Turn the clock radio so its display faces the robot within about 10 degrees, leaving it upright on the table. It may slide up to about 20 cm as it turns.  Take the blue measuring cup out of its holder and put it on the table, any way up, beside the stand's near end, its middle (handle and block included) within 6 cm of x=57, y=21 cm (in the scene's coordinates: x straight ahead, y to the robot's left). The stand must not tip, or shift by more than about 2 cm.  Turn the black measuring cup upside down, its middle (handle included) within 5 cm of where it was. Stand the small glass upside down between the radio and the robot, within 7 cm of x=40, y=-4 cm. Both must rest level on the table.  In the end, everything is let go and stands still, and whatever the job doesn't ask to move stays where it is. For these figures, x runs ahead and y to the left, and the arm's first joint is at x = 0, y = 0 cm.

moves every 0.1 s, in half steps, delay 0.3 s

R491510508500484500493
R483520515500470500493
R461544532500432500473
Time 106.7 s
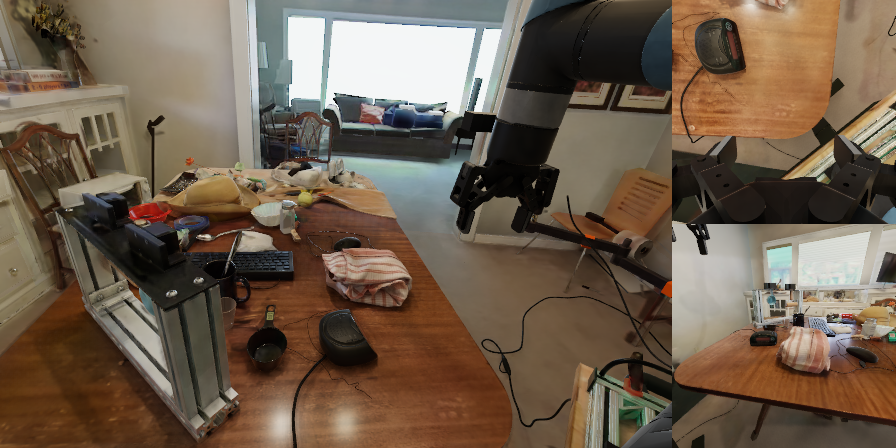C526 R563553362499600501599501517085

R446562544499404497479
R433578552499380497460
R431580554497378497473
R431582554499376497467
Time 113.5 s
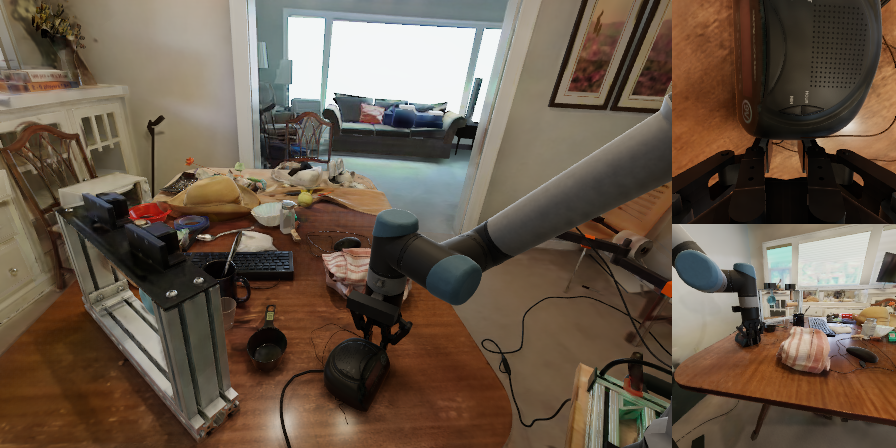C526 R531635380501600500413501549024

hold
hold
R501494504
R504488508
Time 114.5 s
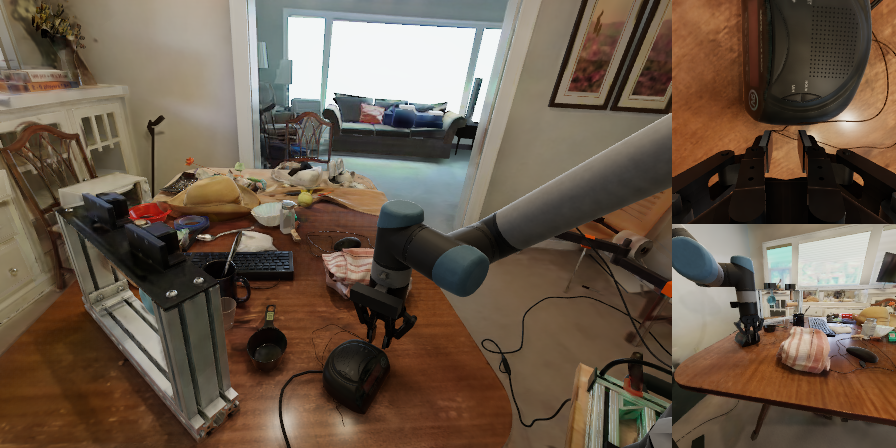C526 R533627380501600499413501549024

R425442531455490517519
R408454540443494520512
R390468549434498523523
R388474550432498523512
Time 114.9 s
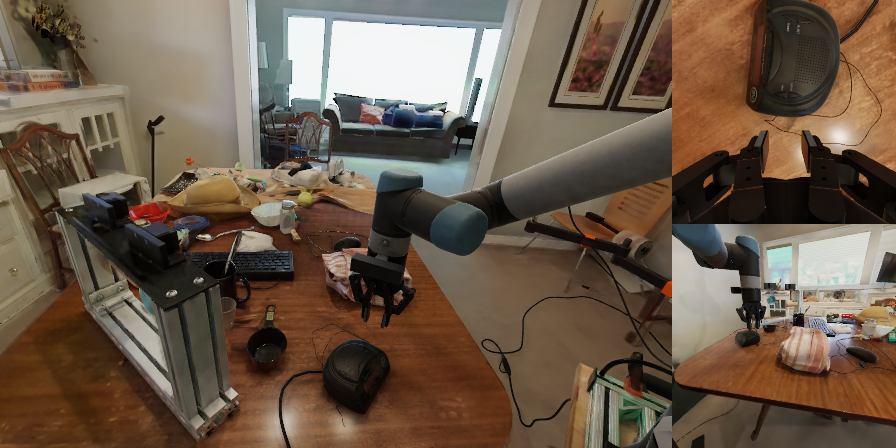C526 R526614382496599485408502539031

R383492553434496523517
R382506555436494524506
R383530553442492524506
R384542556445490522500
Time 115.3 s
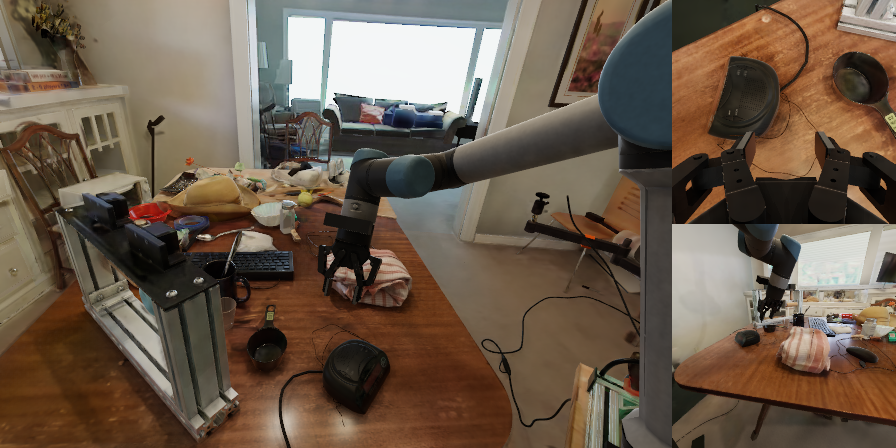C526 R505609390483582445407504535054

R396548549452490518500
R406544544459490518500
R437532528471494512500
R457524518481496509500
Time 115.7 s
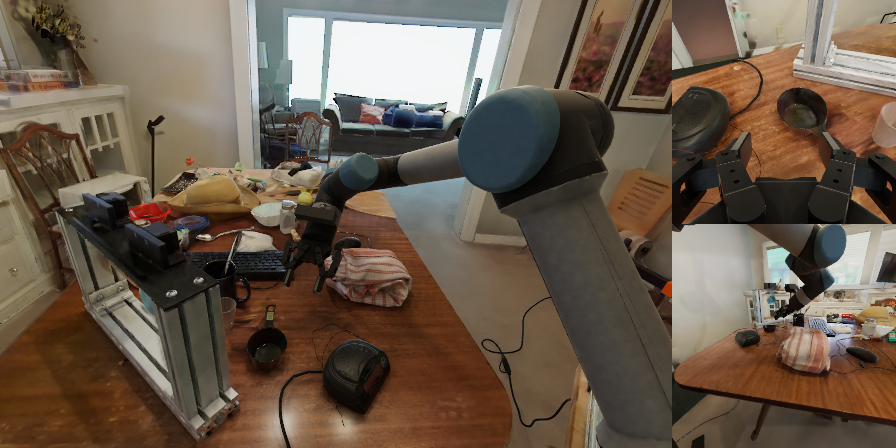C526 R484614400477554419404503528060

R483514507492498504500
R492508504
R500504500
hold
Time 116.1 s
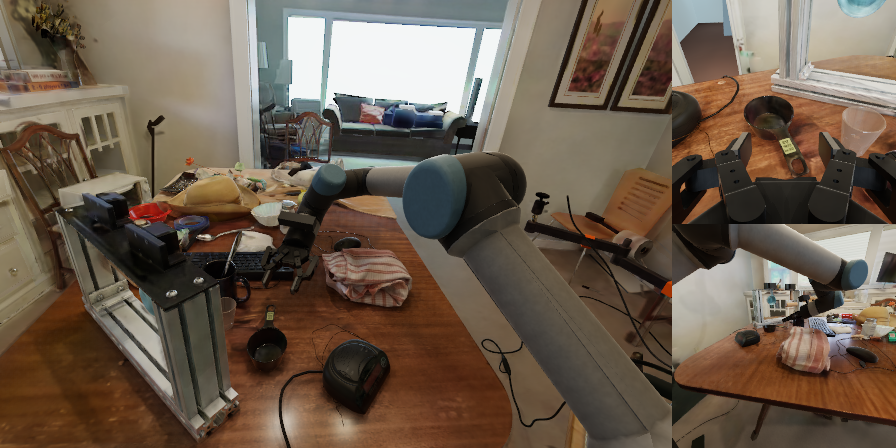C526 R475618404477540411403500525060

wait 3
R499506497
R498512493
R494528479
R491540468
R489548461
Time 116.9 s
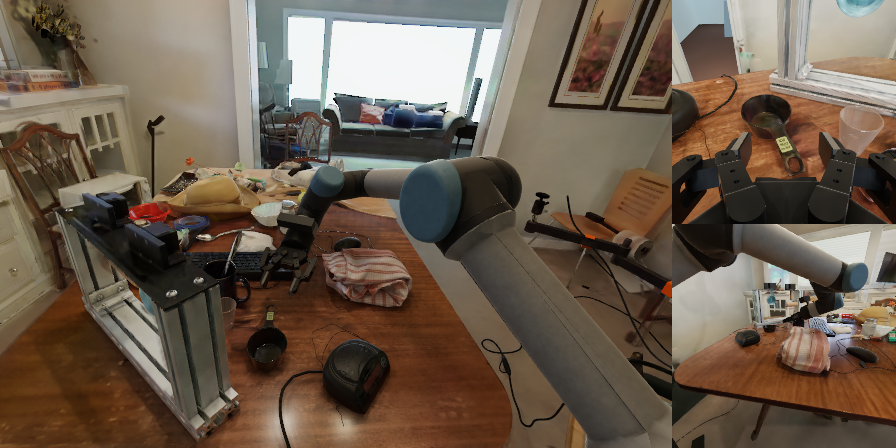C526 R474620403477541412403500525060

R489546461
R490536465
R492528472
R495514482501500498484
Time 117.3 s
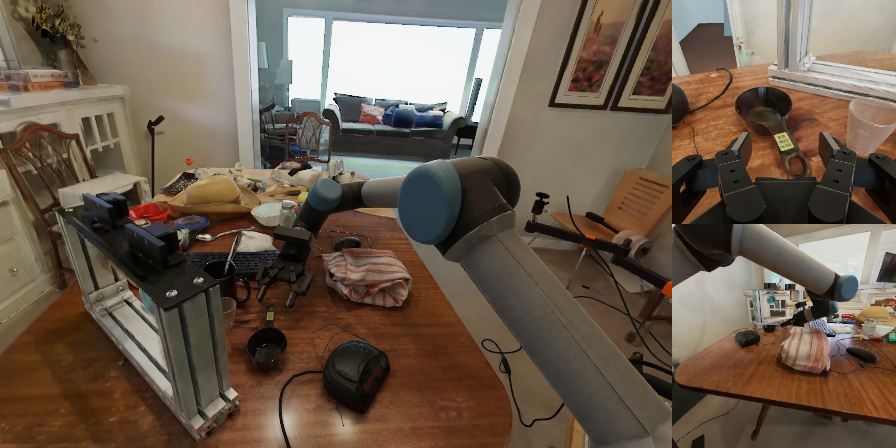C526 R473628397477541412403500525060

R495508488501500498484
R498502493498500499473
R499500496498500499486
R501500498500500500488
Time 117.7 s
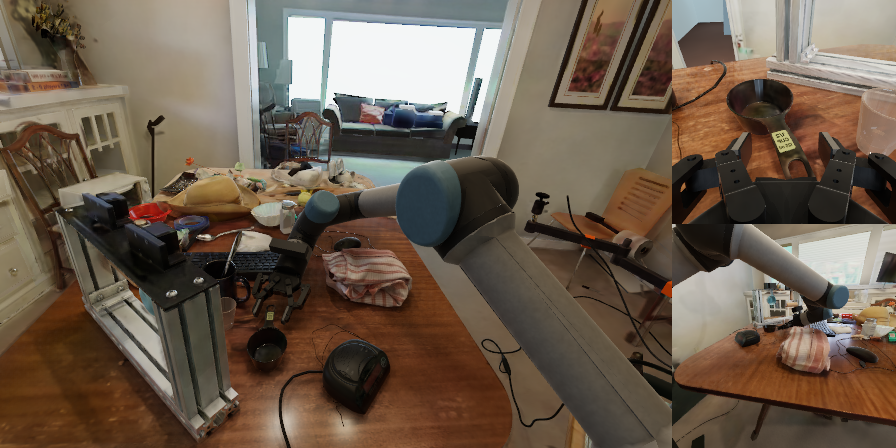C526 R472632393477541412403500525046

hold
hold
hold
hold
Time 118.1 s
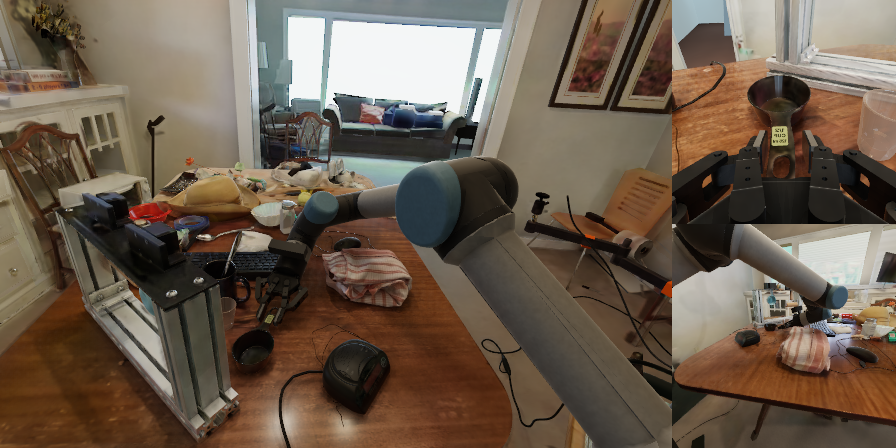C526 R471632393477541412403500525032

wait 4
R500500500500500500489
R500500500500500500489
R500500500500500500490
hold
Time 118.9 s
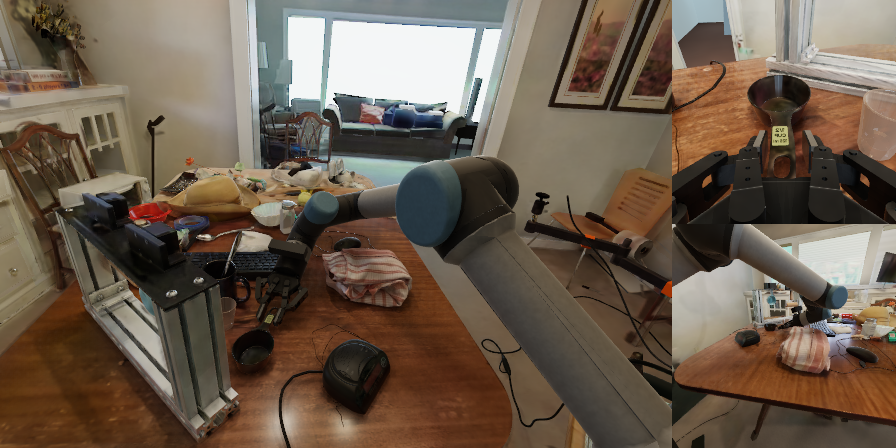C526 R471632393477541412403500525032

hold
hold
hold
hold
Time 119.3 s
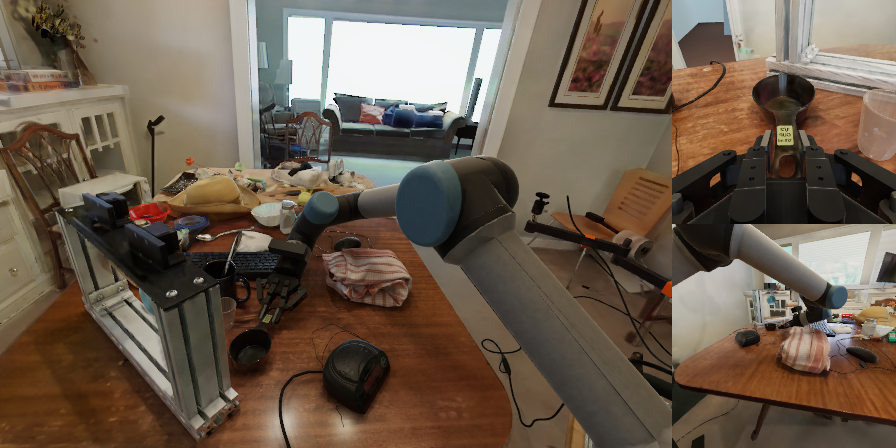C526 R471632393477541412403500525022

hold
hold
R500500500500500500479
R500500500500500500479
R500500500500500500479
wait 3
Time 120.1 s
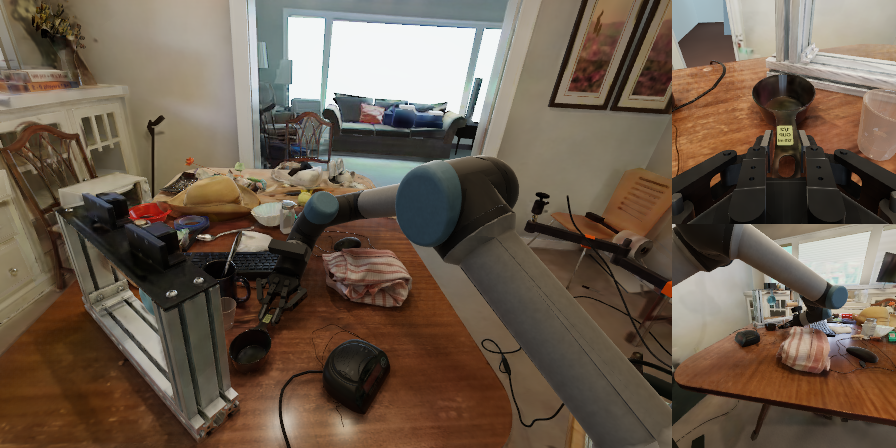C526 R471632393477541411403500525021

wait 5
R501490503
R501482503
R502456507
R502438513
R505414518
R504404520
R504410520
R503422518
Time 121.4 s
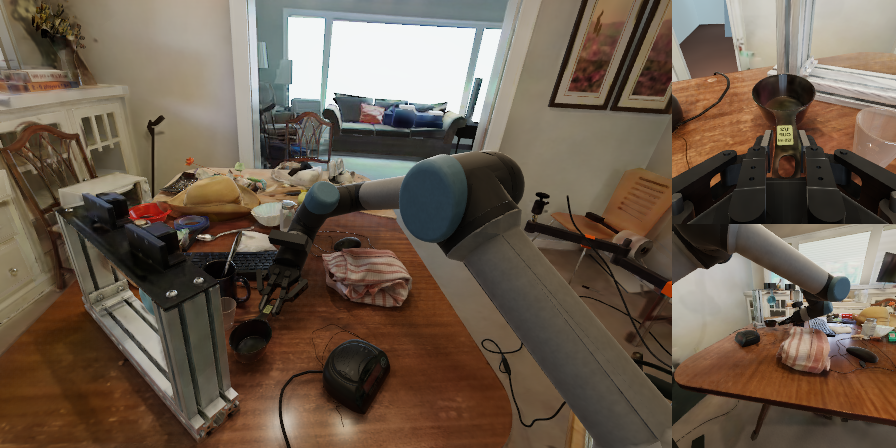C526 R472622394478540411403501525021

R504448514
R503462511
R502484507
R500492506
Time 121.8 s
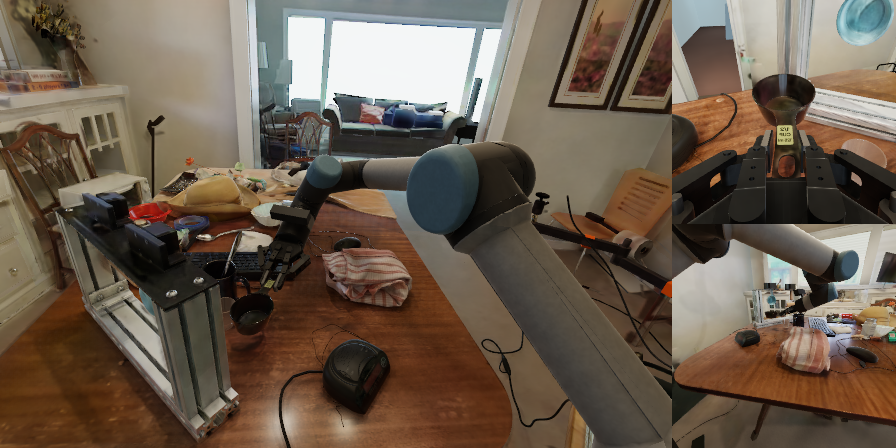C526 R472608396478541411403501525021

R501498504
R501498504
R501498504
R501498504
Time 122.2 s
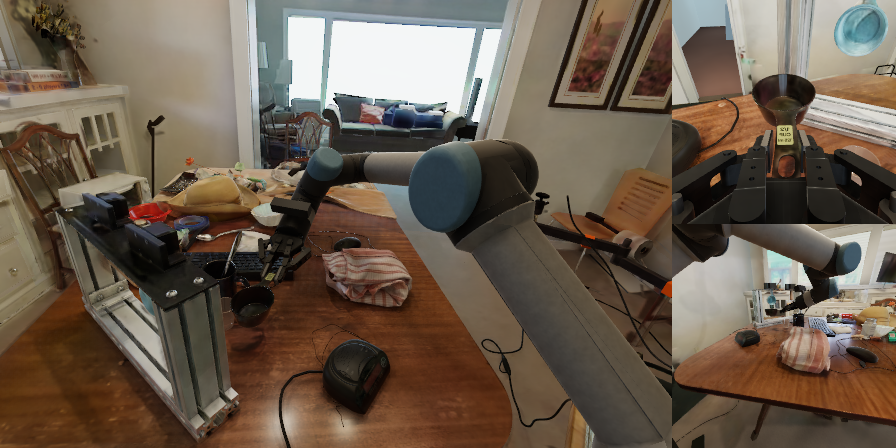C526 R472606397478541411403500525021

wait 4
R501500498496508486490
R501498498494514473490
R500494494487530441490
R499492489482542419490
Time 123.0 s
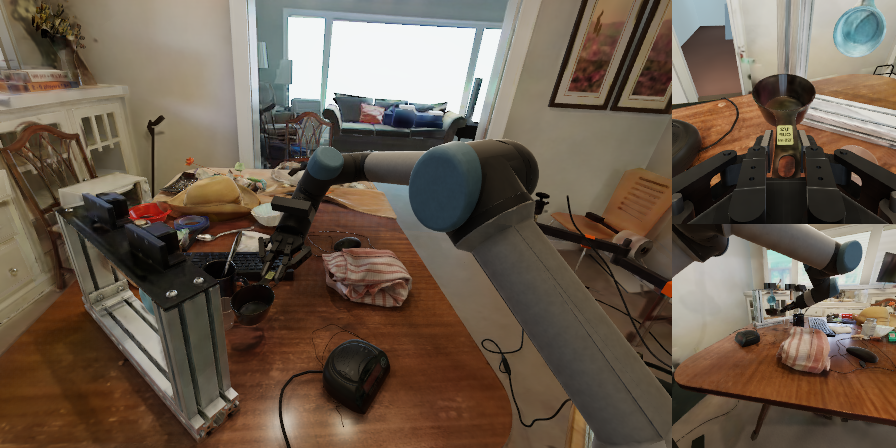C526 R473606397477541412403502526021

R498490485478554397490
R497488484477554394490
R497486482476554392490
R497488482475554393490
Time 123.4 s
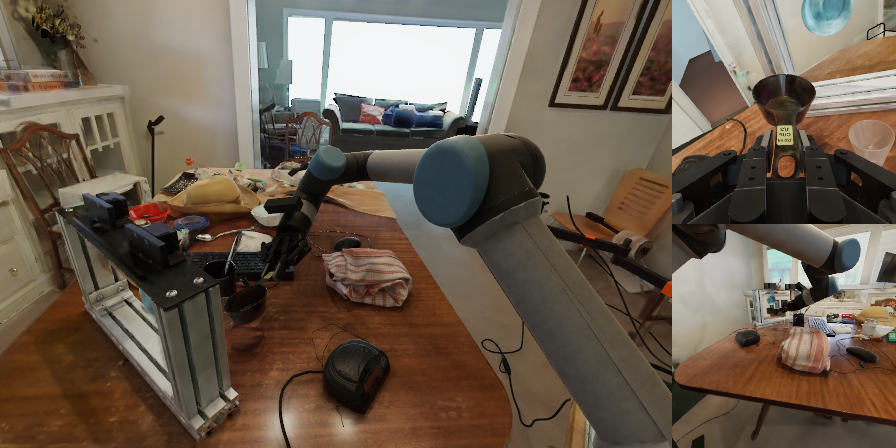C526 R473605396475543413424547544021

R497492476476556392490
R496496472477558394490
R496500461475560393490
R495504456476560396490
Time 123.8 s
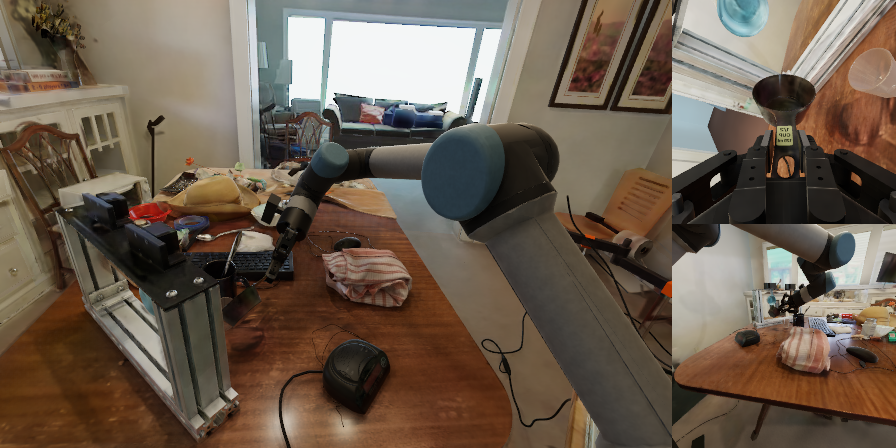C526 R472603394476546415490586550021

R492508451476562396490
R493510450476562396490
R493510448476562396490
R493510448476562398490
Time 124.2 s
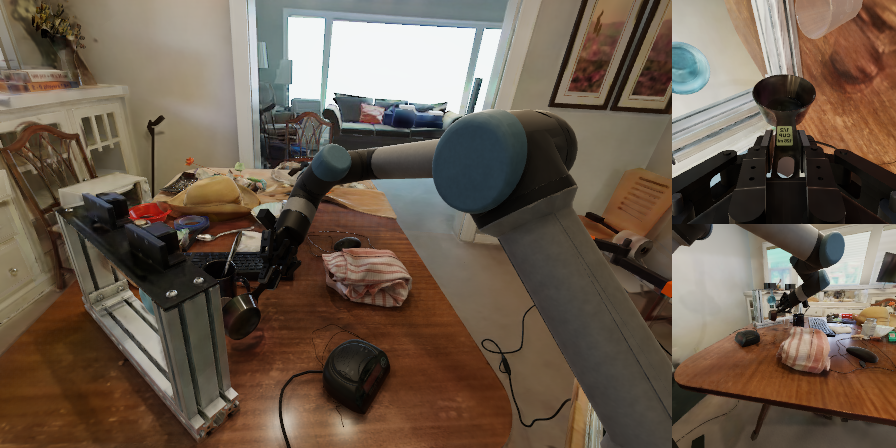C526 R472604387475550417563574526021

R494512454481554414490
R494516458483544428490
R495524469490526457490
R496528473495514477490
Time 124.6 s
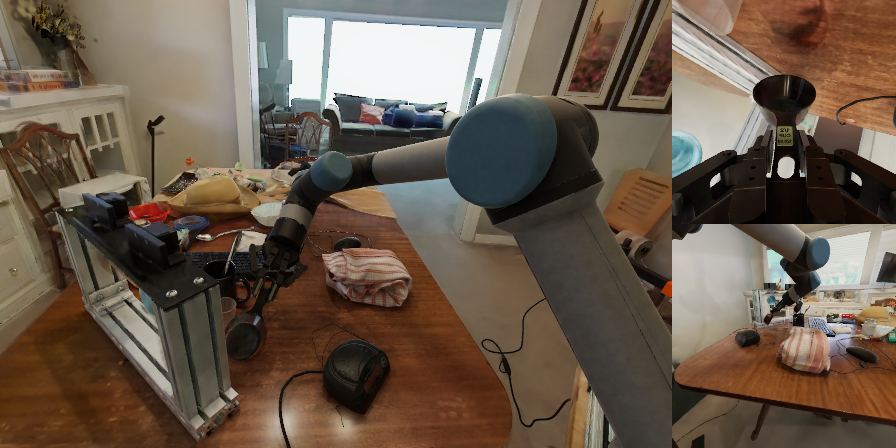C526 R471606379476553419597520485021

R501532492500502494490
R502530507
R505534523
R507536530
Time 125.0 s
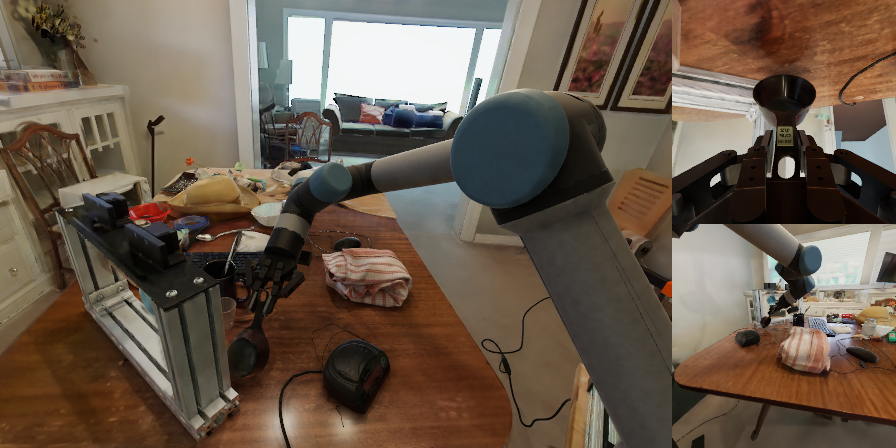C526 R470611375477555420596500472021

R511542533
R511544533
R509548530
R508550528
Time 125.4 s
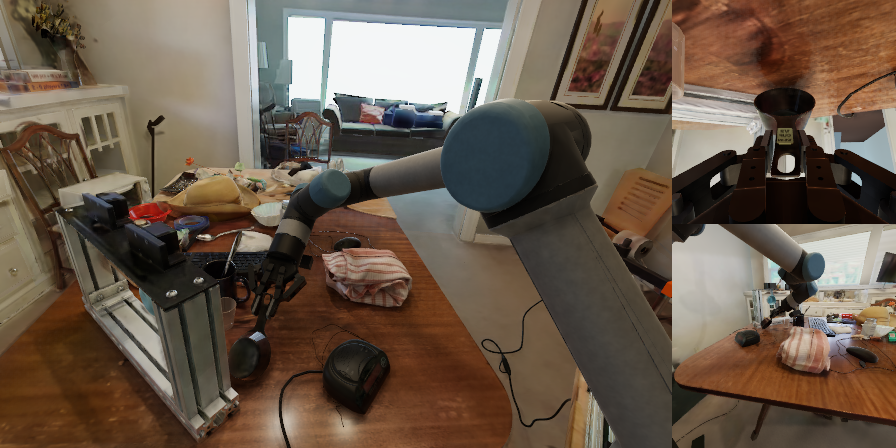C526 R472616381477555420596500473022

R507550525
R507550523
R505546518
R504544514
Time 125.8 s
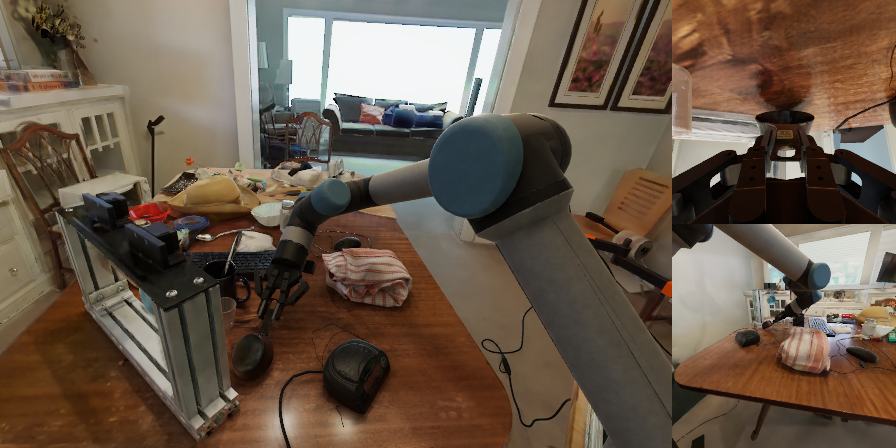C526 R473624386477555420596500473022

R503538509
R504536508
R503530505
R503524505
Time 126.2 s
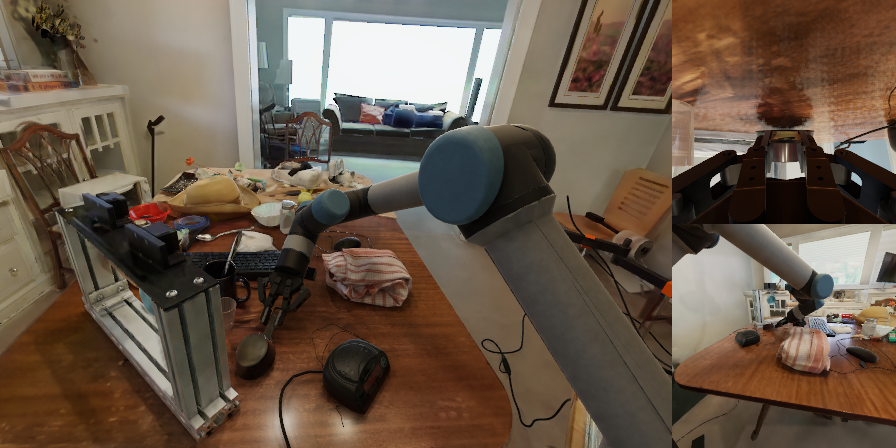C526 R474631389478555419596500473021

R501516503500500500521
R501510503500500500521
R500506500498500499521
R502506501498500499515
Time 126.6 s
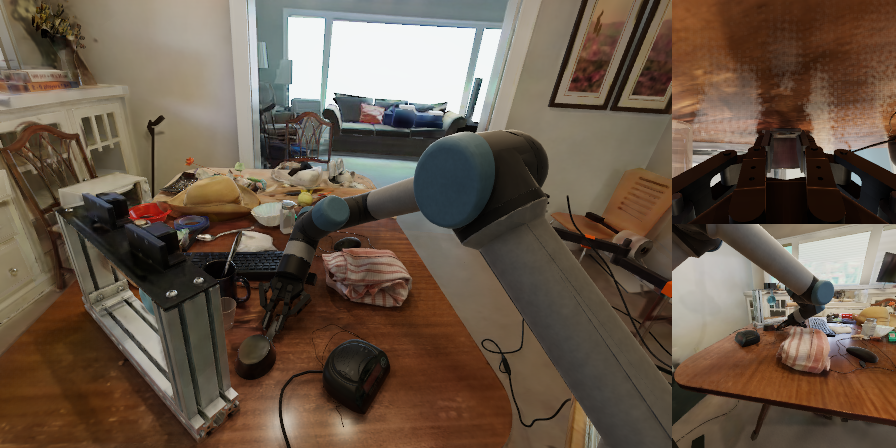C526 R474634389478555420596500473021

R500506500
R500506500
hold
hold
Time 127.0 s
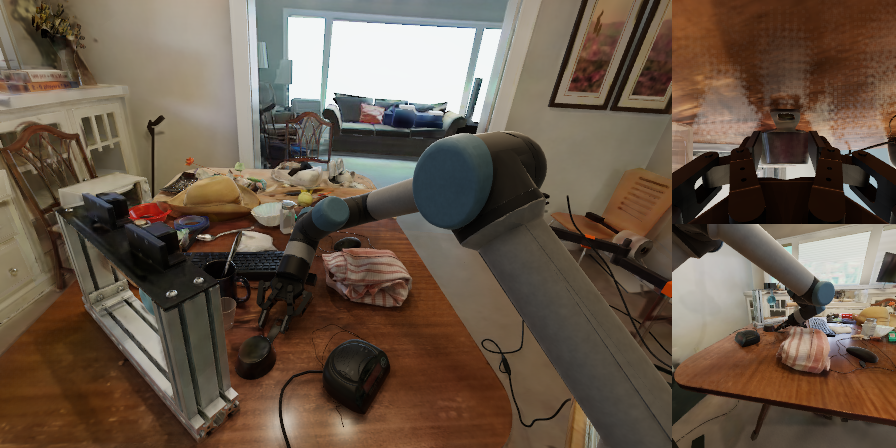C526 R474635390477555419596500473042

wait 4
R500490500
R500482500
R500456500
R499436502
R497406501
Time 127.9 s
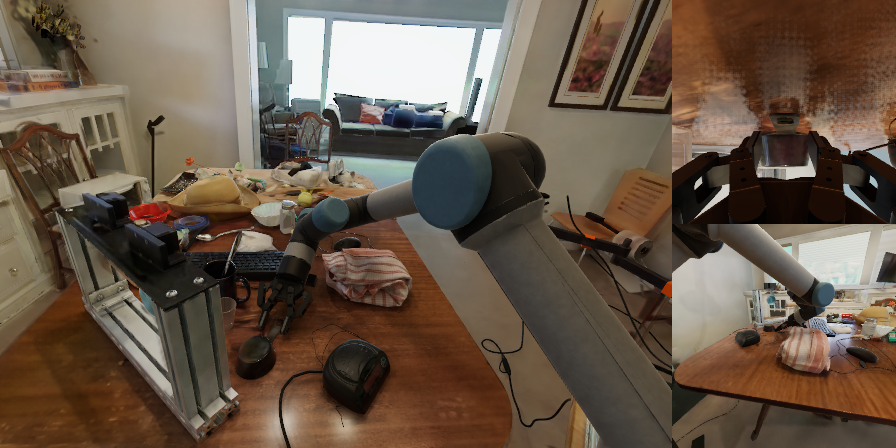C526 R474635389478554419596499473042

R497390501
R494370500504502501500
R488362498
R464362489509510499509
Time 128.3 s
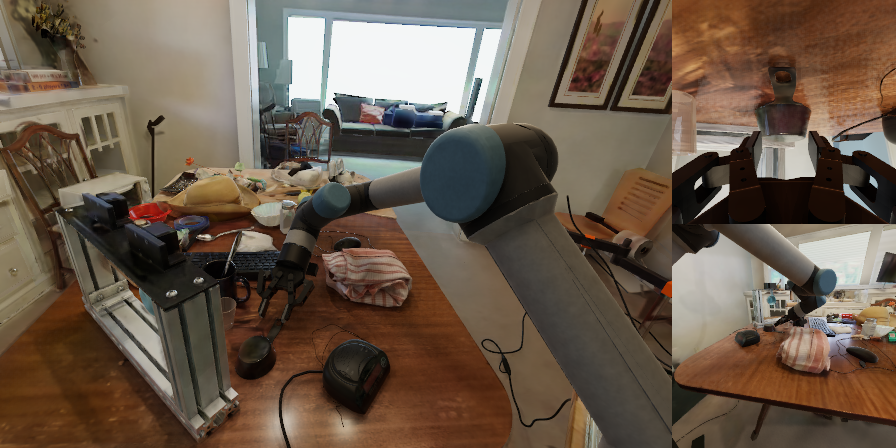C526 R474621389478554419596499473042

R443368480511514497509
R425374472514520494517
R419378470514520494509
R415380469516522495517
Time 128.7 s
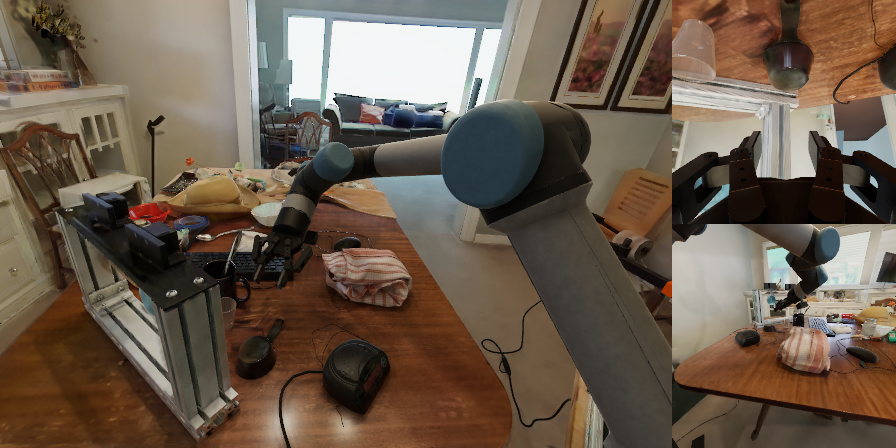C526 R469598388474557422595499468051

R415380469516522495509
R425392472516520495514
R433404473514518496507
R454432479511512499508
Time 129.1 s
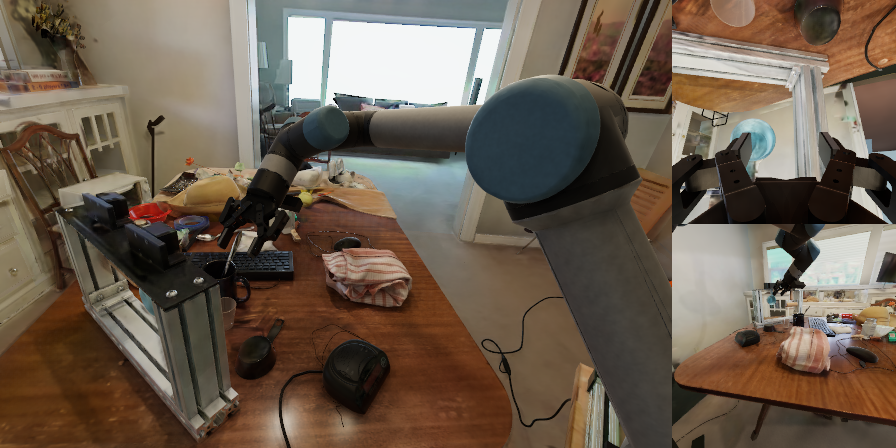C526 R454578383467565432589499455068

R469450486506508500500
R487474494
R495482496
R499492496
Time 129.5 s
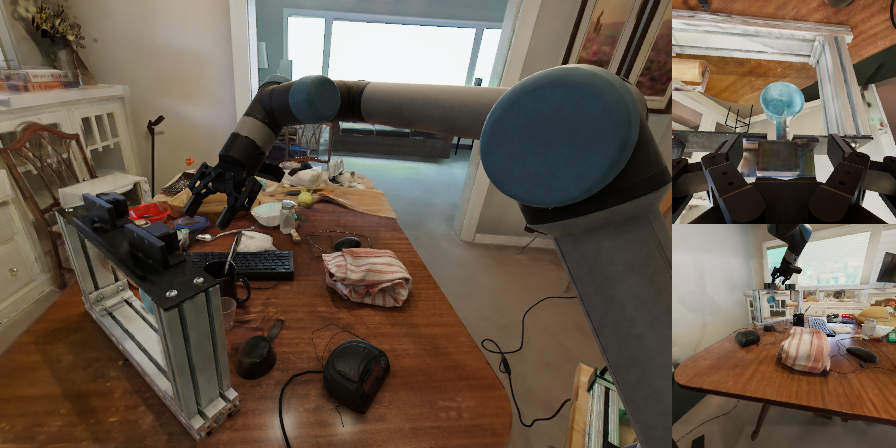C526 R445565380463570439585500447076

R499494496
R499494496
R501492496
R501494498
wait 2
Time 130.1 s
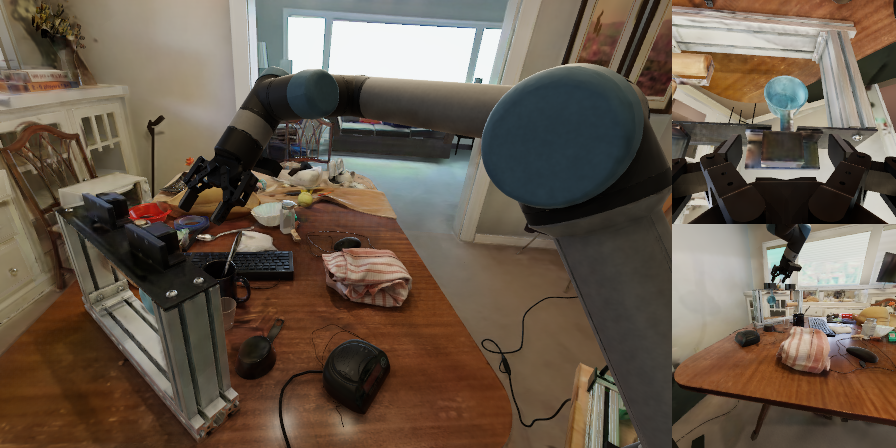C526 R444564380462571440585500447076

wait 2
R496502492
R493504487500502500500
R481510473500508500500
R474512464500514500500
R466514454500516500500
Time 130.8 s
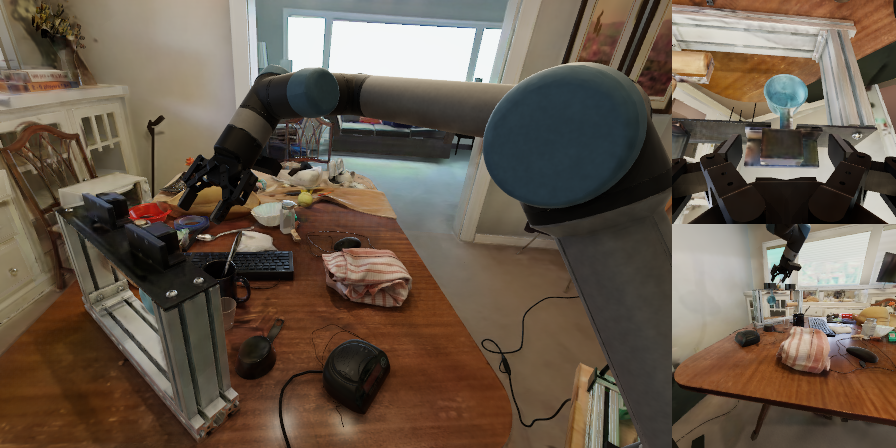C526 R444563378462571440585500447076

R468514454500514500500
R471514459500510500500
R477512467
R484508478
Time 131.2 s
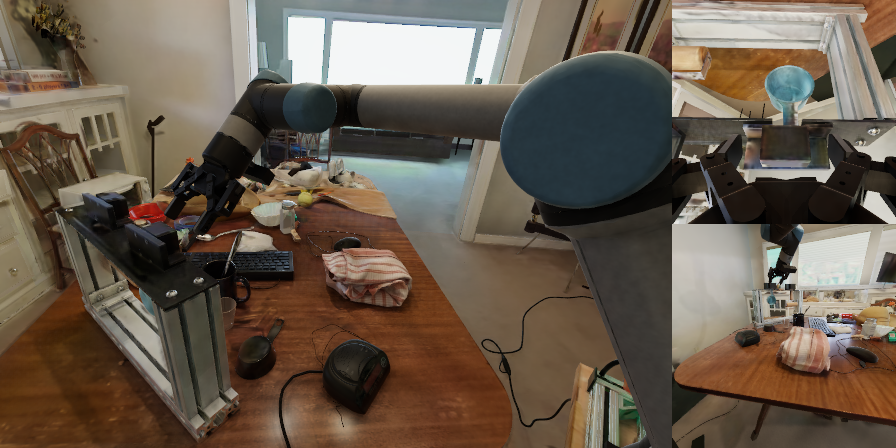C526 R438566371457571444580500439076

R490506486
R494506494
R497506497
R498506499
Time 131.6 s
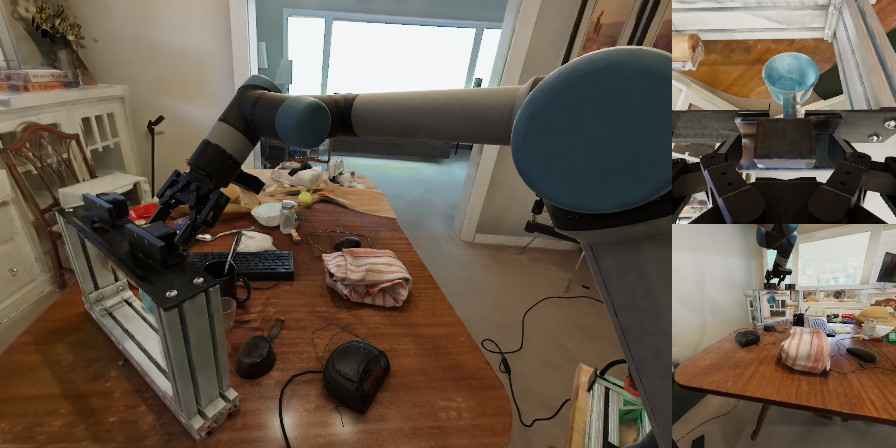C526 R435567367456571445578501438076

R500506500
R500506500
R500504500
hold
hold
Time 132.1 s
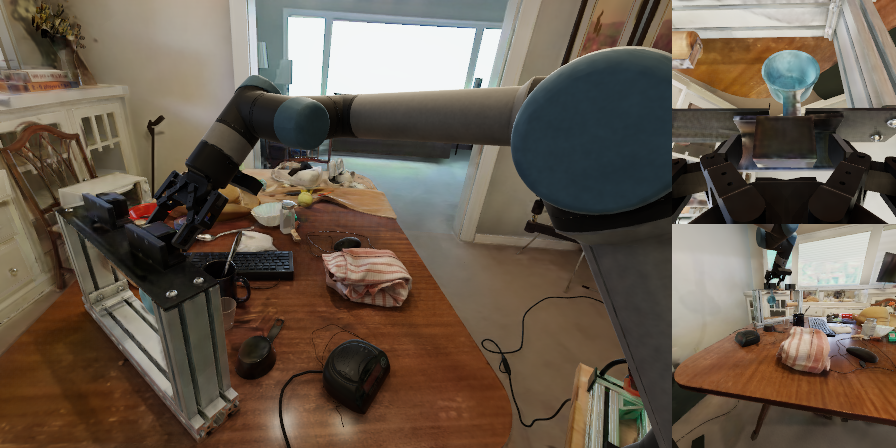C526 R435568366456571445578500438076

hold
R499496502500500500460
R501492503500500500460
R503488505500500500460
R503486505500500500460
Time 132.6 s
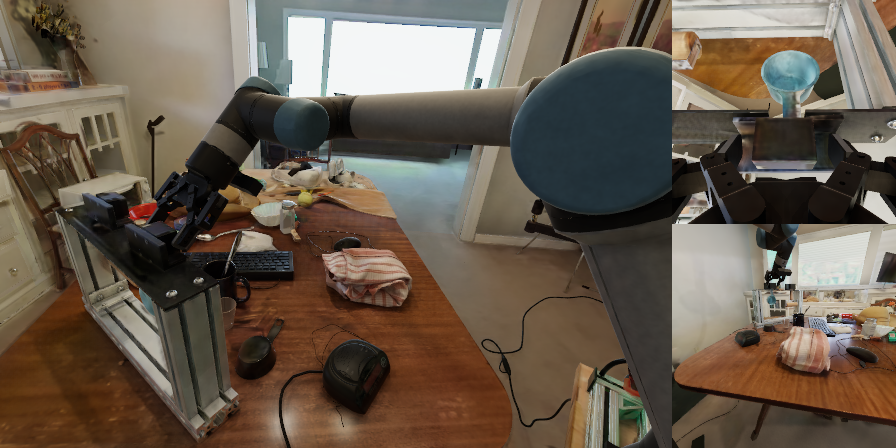C526 R435568366456571445578500438075

R503482505500500500460
R503480505500500500460
R510480514500500500460
R516482522
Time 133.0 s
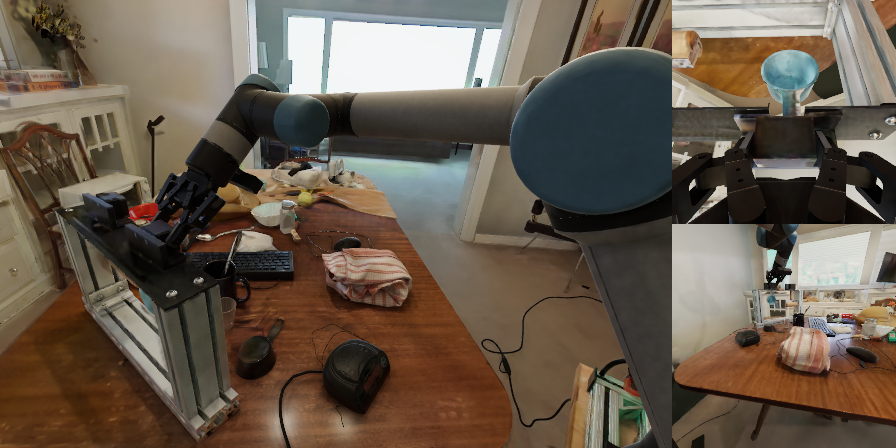C526 R435566366456571445578500438049

R530484543
R543486558
R552488569
R552490567
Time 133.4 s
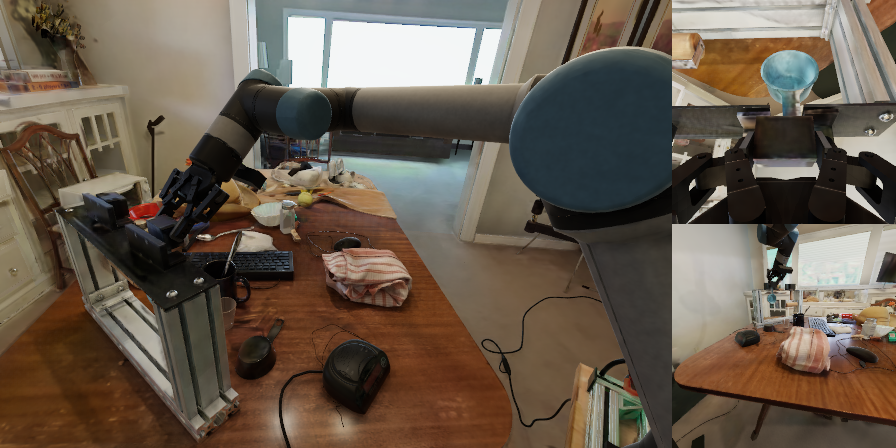C526 R437565369457571444578499438049

R541490551
R528490536
R515490517
R509490511
